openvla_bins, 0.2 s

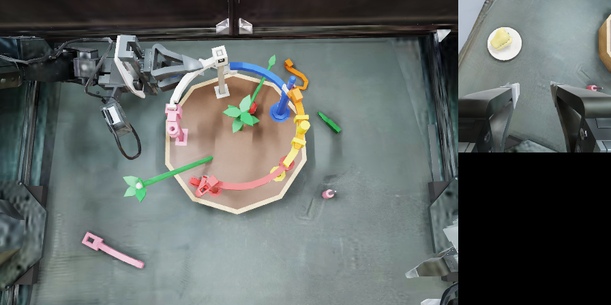R 256 181 470, -46 38 80, -39 -90 20, 34. L -53 -135 574, 100 8 -3, -2 -21 -98, 9. Camera 718, -1 -22 -98

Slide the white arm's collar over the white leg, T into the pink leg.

128 128 128 128 128 128 140 128 128 130 128 128 128 0
